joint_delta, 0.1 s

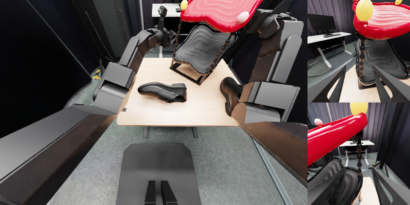R joints -43 25 -11 -79 -19 8 38, 751 -444 310, 99 -12 -3, -13 -99 -2, 64. L joints 54 3 -22 55 27 -29 -27, 781 -73 234, 63 -77 -13, -77 -63 0, 64. Torso joints 140. Base. Camera 218 27 449, 51 0 -86, -1 -100 0

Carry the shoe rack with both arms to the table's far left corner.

R481501512540503504483501 L516514492452491499524501
